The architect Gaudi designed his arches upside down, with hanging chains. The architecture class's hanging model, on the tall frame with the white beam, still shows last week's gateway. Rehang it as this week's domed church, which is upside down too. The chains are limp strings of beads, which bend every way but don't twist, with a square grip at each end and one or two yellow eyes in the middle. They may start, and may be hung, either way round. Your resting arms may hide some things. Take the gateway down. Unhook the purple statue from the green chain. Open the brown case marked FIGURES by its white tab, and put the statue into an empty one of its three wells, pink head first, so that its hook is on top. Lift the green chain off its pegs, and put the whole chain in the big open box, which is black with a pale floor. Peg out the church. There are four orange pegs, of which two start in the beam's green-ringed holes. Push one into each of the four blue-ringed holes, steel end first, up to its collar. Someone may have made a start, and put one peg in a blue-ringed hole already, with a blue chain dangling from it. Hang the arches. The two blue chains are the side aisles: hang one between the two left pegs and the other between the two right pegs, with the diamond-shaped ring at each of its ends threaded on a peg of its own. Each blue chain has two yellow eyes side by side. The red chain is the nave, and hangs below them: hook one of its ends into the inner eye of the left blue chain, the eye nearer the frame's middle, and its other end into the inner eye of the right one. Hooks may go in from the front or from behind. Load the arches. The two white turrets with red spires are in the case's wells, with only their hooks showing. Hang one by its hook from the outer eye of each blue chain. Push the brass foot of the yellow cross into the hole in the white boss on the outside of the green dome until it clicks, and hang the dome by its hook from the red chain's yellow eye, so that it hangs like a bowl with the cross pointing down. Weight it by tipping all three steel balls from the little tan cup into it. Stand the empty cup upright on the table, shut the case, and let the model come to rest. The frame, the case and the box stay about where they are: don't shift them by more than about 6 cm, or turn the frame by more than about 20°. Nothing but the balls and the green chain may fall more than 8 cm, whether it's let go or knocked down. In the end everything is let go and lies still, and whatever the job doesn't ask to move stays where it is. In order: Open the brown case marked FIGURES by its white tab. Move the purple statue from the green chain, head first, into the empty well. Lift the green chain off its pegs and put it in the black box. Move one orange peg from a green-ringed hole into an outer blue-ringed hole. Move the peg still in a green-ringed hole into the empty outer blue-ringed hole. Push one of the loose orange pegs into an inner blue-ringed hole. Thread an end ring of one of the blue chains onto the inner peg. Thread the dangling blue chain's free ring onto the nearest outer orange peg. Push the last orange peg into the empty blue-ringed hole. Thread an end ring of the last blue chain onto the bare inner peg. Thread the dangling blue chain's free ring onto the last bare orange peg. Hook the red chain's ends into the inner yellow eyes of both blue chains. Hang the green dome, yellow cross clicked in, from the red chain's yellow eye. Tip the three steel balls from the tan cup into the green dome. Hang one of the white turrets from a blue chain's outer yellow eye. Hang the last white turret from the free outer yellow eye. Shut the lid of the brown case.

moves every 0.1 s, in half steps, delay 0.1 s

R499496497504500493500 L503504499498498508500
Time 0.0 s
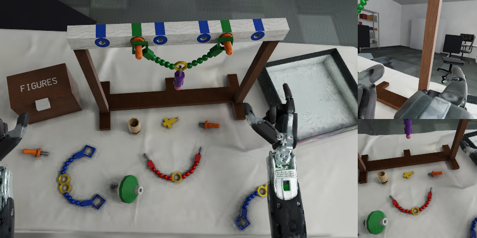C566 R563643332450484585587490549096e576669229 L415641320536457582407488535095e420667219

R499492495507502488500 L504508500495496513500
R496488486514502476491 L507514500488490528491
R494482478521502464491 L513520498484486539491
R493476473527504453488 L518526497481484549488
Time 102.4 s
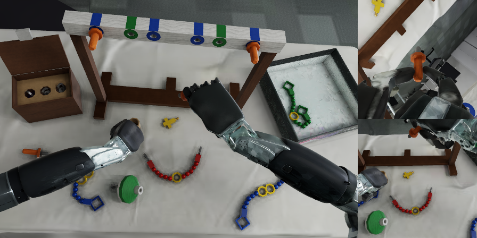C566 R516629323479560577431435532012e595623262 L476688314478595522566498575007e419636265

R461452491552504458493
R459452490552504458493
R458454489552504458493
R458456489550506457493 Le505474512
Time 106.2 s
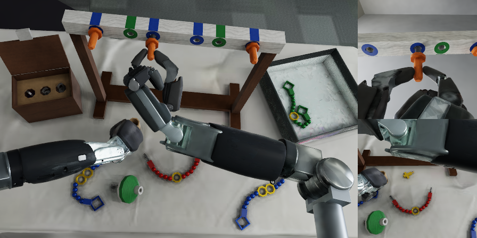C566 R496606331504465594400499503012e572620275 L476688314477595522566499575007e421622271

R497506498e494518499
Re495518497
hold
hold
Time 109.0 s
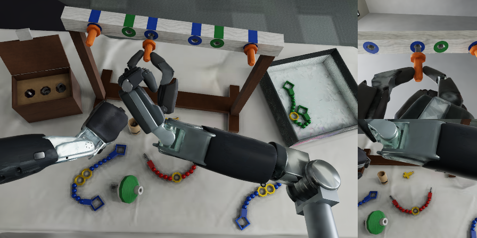C566 R494606330508465593400500508012e569624275 L471655319506585553560455566025e406606262

L467398529547500455510
L469400530547500455509
L470400531547502455511
L470402531546502457508
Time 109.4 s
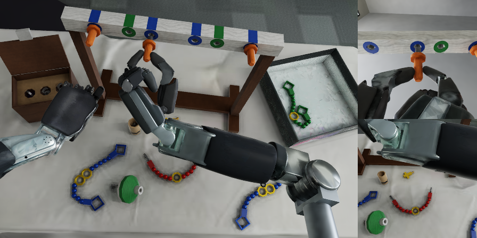C566 R494606330508465593400500508012e569624275 L465636325528559576542421546033e397606253

L468402535548500456510
Re499510497 L470402536548500456509e494540490
Re499510497 L478414538542502460510e508548507
L486426540539502460508
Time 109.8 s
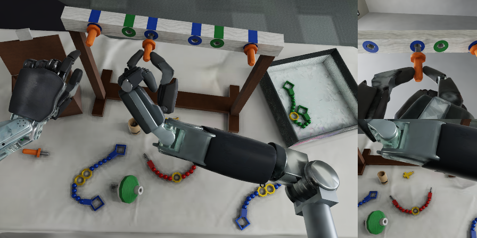C566 R494606330508465593400500508012e569625275 L459615333542517589513402513042e395611251

L505456551522500478505
L521482559504500493500
L528488548
L525494540
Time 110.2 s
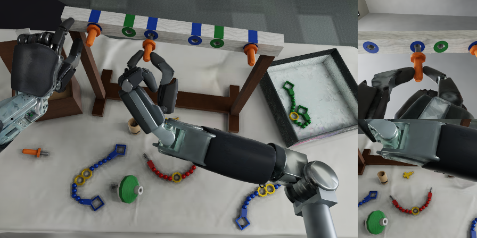C566 R494606330508465593400500508012e569625275 L460608343543500590500400500044e401617257

L519496527
L513496517
L507498508500502500491
L506498501500502500491
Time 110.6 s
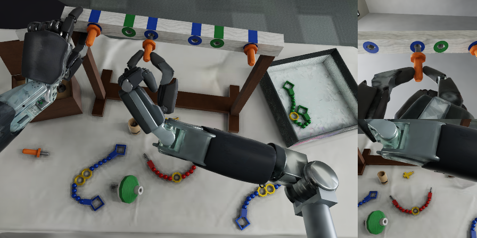C566 R494606330508465593400500508012e569625275 L462607349543500590500400500044e405618261

L504498500
L505498499
L505498499
L505498499
L503498499500500500488
L503496499500500500488
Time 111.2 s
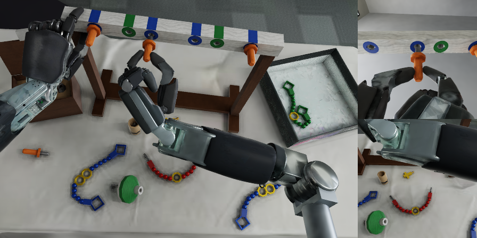C566 R494606330508465593400500508012e569625275 L462607349543500590500400500039e406618262

L503496499
hold
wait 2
L503500499500502500487
L503500499500502500487
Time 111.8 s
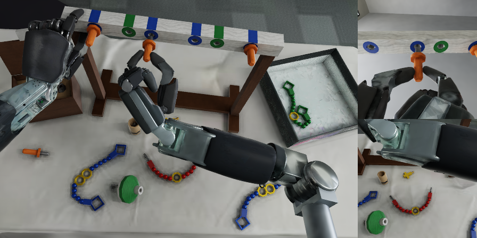C566 R494606330508465593400500508012e569625275 L462607349543500590500400500032e406618262

L503500499500500500488
L503500499500500500488
L503500499500502500488
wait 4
R501500503
R500500507
R501500510
R502500508
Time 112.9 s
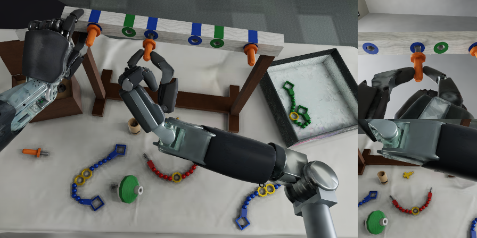C566 R494606331508465593400500508012e569625275 L462607349543500590500400500032e406618262

R502500508
R501502510
R501502510
R500502507
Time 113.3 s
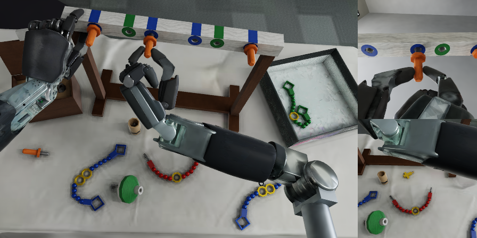C566 R494606332508465593400500508012e569625275 L462607349543500590500400500032e406618262

R500504507
R501504510
R501504510
R501504510
